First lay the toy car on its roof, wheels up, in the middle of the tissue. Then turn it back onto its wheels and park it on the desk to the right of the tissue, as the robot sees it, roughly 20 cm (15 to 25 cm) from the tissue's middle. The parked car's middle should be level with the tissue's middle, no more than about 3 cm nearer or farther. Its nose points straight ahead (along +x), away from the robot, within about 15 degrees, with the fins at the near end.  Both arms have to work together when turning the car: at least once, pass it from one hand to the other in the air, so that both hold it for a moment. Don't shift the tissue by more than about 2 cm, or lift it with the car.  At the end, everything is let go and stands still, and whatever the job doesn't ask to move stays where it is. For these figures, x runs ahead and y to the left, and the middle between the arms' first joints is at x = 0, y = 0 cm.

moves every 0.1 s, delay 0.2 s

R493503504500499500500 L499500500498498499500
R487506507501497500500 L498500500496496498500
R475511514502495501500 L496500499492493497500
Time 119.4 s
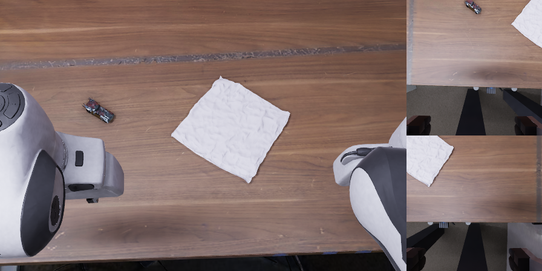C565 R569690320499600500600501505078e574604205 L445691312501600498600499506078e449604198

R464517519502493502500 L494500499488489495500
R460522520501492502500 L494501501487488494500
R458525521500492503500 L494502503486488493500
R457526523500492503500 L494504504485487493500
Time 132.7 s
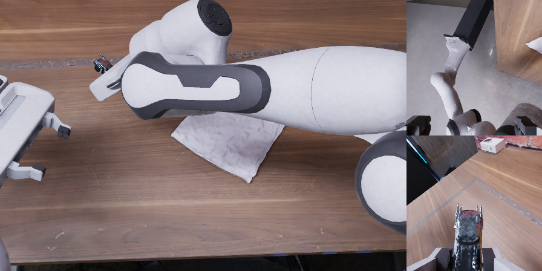C565 R454715383431572507549539578026e565636305 L443685330594516471520540589078e433606263

R523472467492499510500 L501505523487490494500
R522473466492499510500 L501505523487490494500
R527475465490499514500 L508506526485488493500
R530480463489498517500 L514506529483486492500
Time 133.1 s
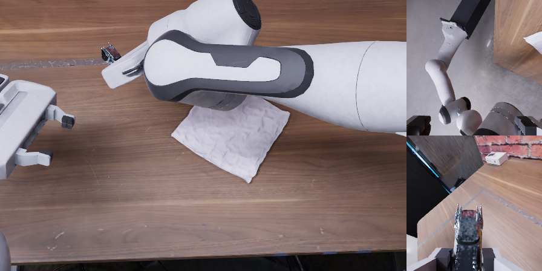C565 R460704381422563506545548575026e578633304 L444684336598508480514549586078e432607265

R530485462488498520500 L525507530482485491500
R529489462488498522500 L534509530482485492500
R520495466490498519500 L531511523486489495500
R517495465490497520500 L534510522486489495500
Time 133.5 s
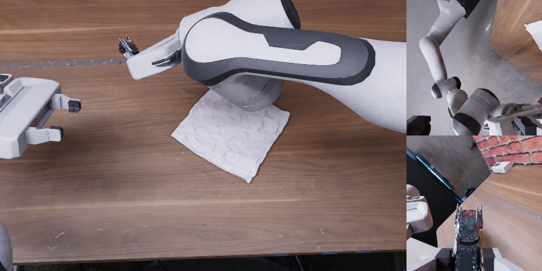C565 R471695377413550503538562569026e593634301 L449682345600496495507561579078e433608267

R515494464489497521500 L536508523485488495500
R510494465491497518500 L530507519487489496500
R513492464491497519500 L534506519486488496500
R514490464490497520500 L534504519486487496500
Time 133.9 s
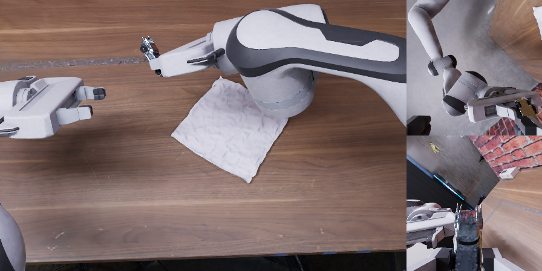C565 R478692375406533501527573563026e608643300 L459683352599489507503571571078e435608267

R512491464491496518500 L531503516487488497500
R510491464492496517500 L529502513488490497500
R507492466493496515500 L524502511490491498500
R504493466494496514500 L520502510491492498500
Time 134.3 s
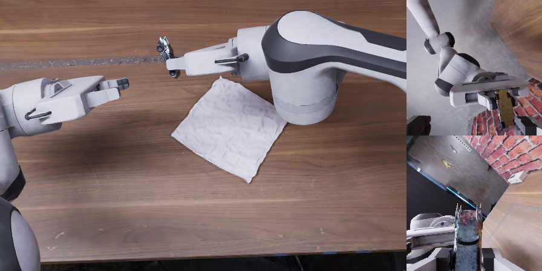C565 R486689372401517501514581557026e619653298 L469683359597484521500580561078e438607267

R502494467494496512500 L517503508492493499500
R500495468495496510500 L514504507493494499500
R498496469496496508500 L511504505495495500500
R496496470496495507500 L510504504495496500500
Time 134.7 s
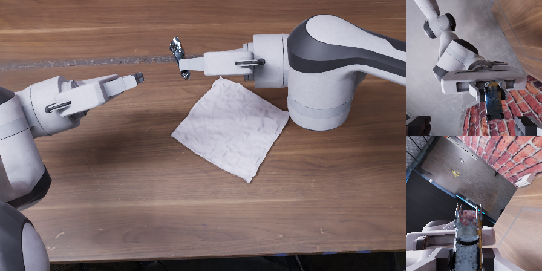C565 R489687371400508502507584554026e624659296 L473683362595483527499583556078e440606266

R496496470496495507500 L510504504495496500500
R496497470496495507500 L511504505495496500500
R497497470497495507500 L512504505496496500500
R496498471497495505500 L510504503497497501500
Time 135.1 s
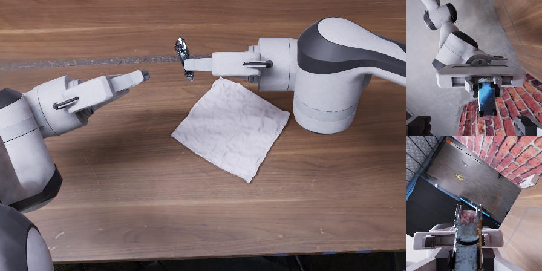C565 R490686370400503502503585552026e626663295 L475683364593482531499585552078e441606265

R495498472498495504500 L507504501497498501500
R493499473498495503500 L504504500498498501500
R492499473498495503500 L503504500
R491500473498495502500 L503504500
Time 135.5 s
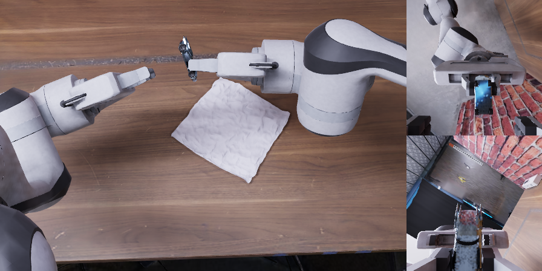C565 R492685369400500502501586551026e628665295 L477682364593482532499586551078e441606265

R491500473498495502500 L503505500
R491500473498495502500 L503504500
R491500473498495502500 L503504500
R491501473498495502500 L502503500
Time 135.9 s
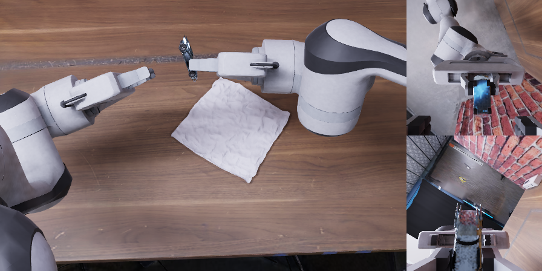C565 R491685369400500502501586551026e628665294 L477683364593482533499586551078e442606265

R493501477499496502500 L502503500
R496501484 L502503500
R499500490 L502503500
R499500493 L502503500
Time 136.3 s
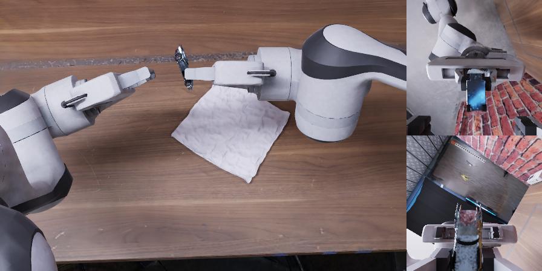C565 R490685364400499498498586550026e628665294 L477683364593482533498586551078e442606265

R499500493 L502502500
R498500493 L502501500
R498501493
R498501493
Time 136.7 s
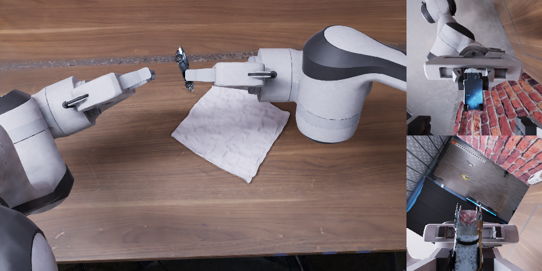C565 R490685364400498499498586551026e628665294 L478684365593483534498587550078e442606265

R498501493
R498501493
R498501493
R499501494
R499500495
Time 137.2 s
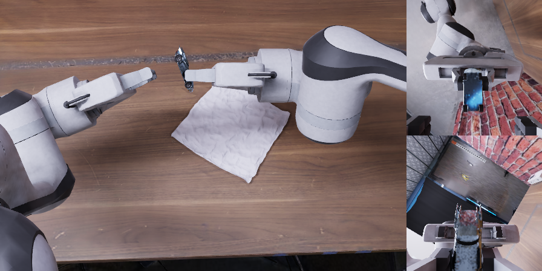C565 R490685363400498498497586550026e629665294 L478684365593483534497587550078e442606265

R500500498
hold
hold
hold
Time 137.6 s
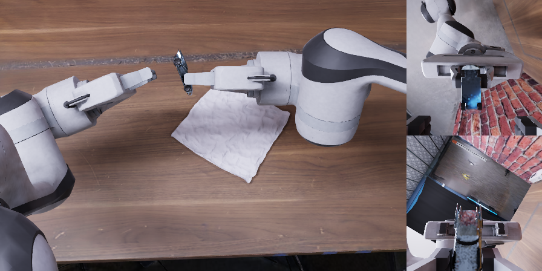C565 R489685362400498498497587550026e629665294 L478683365592483534497587550078e442606265

L507498502
L515497504499500500500
L521496506
L523495507
L520495507498501500500
L513496506
L509496507
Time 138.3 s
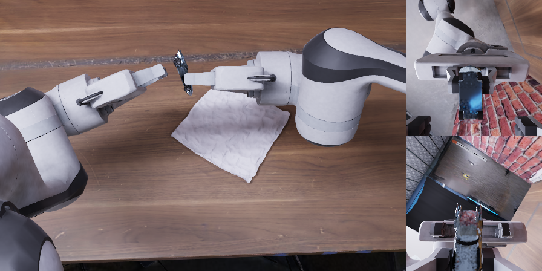C565 R490685362400498498497587550026e629665294 L484683366592483535497587549078e443605265

L508496507
L509496508
L510496508
L510496508
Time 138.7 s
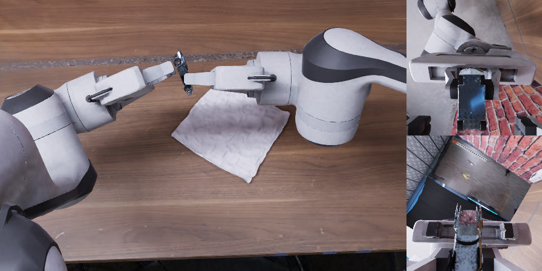C565 R490685362400498498497587550026e629665294 L487682367592483535497587549078e444605264

L509496508
L506497507
L504498506
L502498505
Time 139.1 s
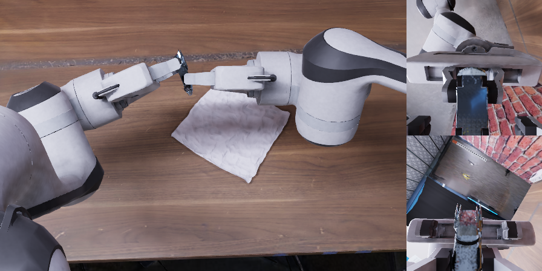C565 R490685362400498498497587550026e629665294 L489681367592483535497587549078e445605264

L502499505
L502499505499501500495
L502500504499501500495
L501500504499501500491
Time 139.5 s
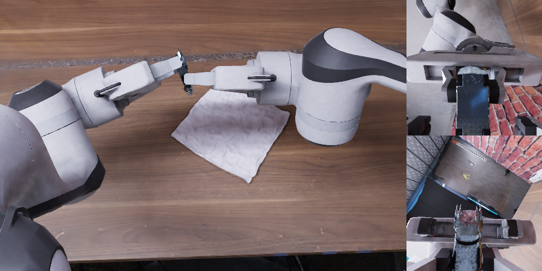C565 R490685362400498498497587550026e629665294 L489681368592484535497588548071e445605264

L501500504499501500491
L501500504500501500491
L501500504500501500491
L501500503500501500491
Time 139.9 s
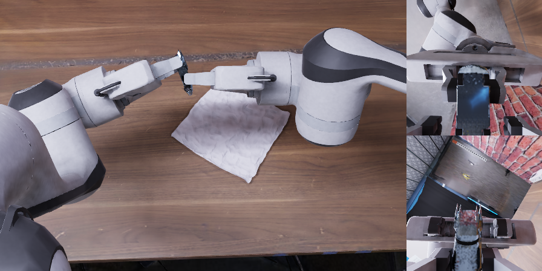C565 R490685362400498498497587550026e629665294 L489681368592484535498588548059e445605264

L501500503500501500491
L501500503500501500491
L501500503500501500491
L501500503500501500491
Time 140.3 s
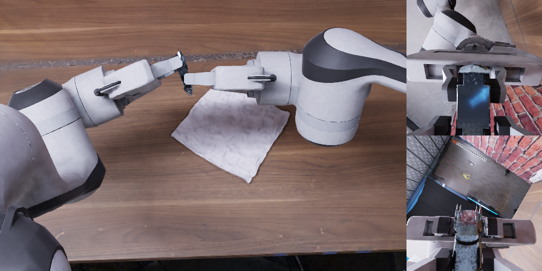C565 R489685362400498497497586550026e629665294 L489681368592484535498588548032e445605264

L501501503500501500491
L501501503500501500491
L501501503500501500495
L501501503500501500495
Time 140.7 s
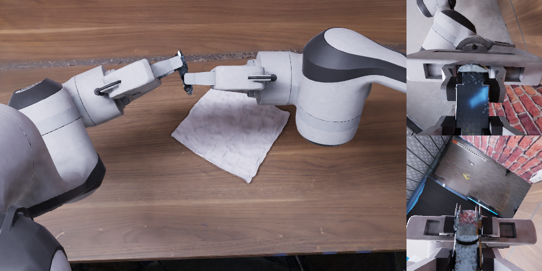C565 R490685362400497497497586550026e629665294 L489681368592484535498588548028e445605264

L501501503500501500495
L501501502500501500506
L501501502
L500502502
L500502502
L500502502
L500502502
L500502502
L500502502
L500501502
hold
R499501499
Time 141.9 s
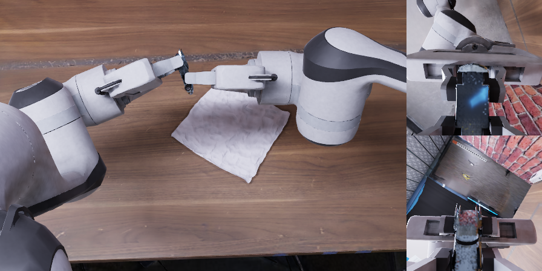C565 R490685363400497498497587550026e629665293 L490681368592484534498588548028e445605265

R498500498
R498500498
R498500498500500499535
R498500498500500499535
R498500498500500499524
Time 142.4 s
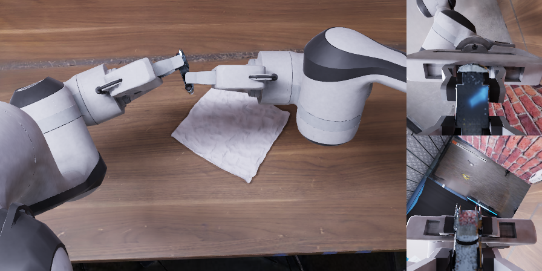C565 R490685363400498498497587550037e629665294 L490681369593484534498588548028e445606265

L499502497
L499503496
L499502496
L499501496
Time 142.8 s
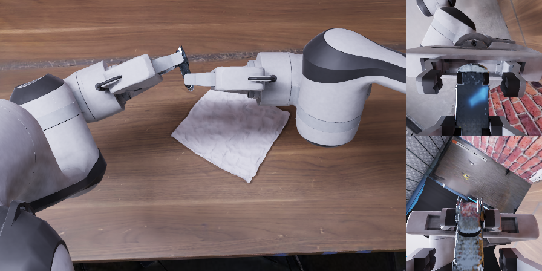C565 R490685362400498497497587550058e629665294 L490681370593484534498588548028e445606266

L499500496
R507500501500500499520 L501502496501501502500
R514500500500500499520 L502503497502502505500
R529501498496500499509 L506507499504505510500
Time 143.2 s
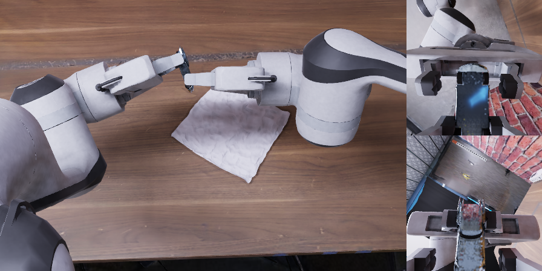C565 R490685362400498498497587550069e629665293 L490681370593484533498588548028e445606266

R543502496493500499500 L509510502506506515500
R541502493493499499500 L508508505506505514500
R545504488488498499500 L512509507507506516500
R545506484482497498500 L514512507509507519500
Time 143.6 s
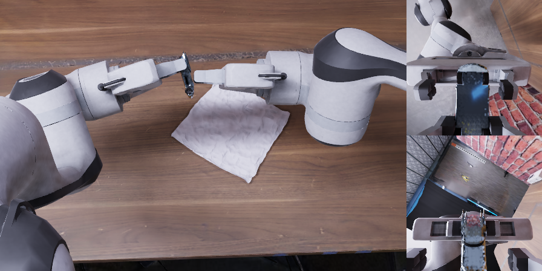C565 R497685364400497499497588547076e633665289 L491683369596493527492587549028e445606266

R535506485484497498500 L512511506508506516500
R538507484482497497500 L514512507509507517500
R540507482479497497500 L514514507509508519500
R533506485482497497500 L512512507508506515500
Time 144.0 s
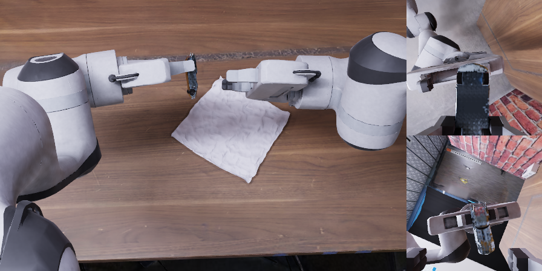C565 R509686361400496499496595532076e639661280 L495687369598511518481582555028e447606266

R535507485480497497500 L513512508509507516500
R535507484478497497500 L514515508509508519500
R531507485474497497500 L516517509510510522500
R528506487473497497500 L518516510511511523500
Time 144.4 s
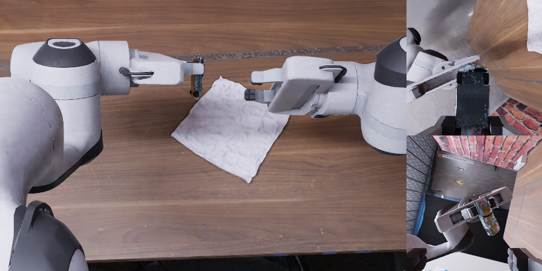C565 R519687359400496499496599513076e641655273 L497691370595528511471574561028e449607267

R522505489472497497500 L519515510511511523500
R518505490472497497500 L519515511510511523500
R515505491472497497500 L519517511509510523500
R515505491472496497500 L519518511509510523500
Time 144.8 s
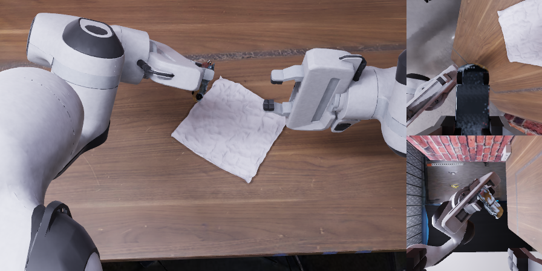C565 R524687357400497499497599490076e642650268 L501695372588548503464561570028e451607269

R516504492472496497500 L519524512509510523500
R517503493472497497500 L519529512509510523500
R518503494472497498500 L519536512509509523500
R518502495472498498500 L519541512509509523500
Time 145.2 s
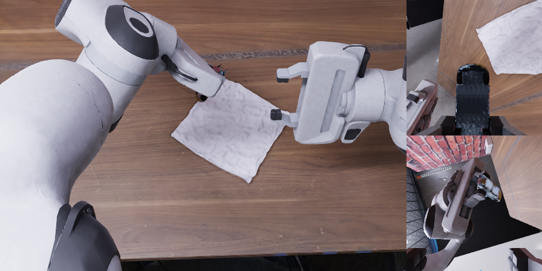C565 R527688356400498497500592460076e640644266 L506704374571571497460544580028e456610272

R518502496473498498500 L519543512509510523500
R518501497474498498500 L519543512509510523500
R516501497478497498500 L518542513509510522500
R514500498483497498500 L517542514509510522500
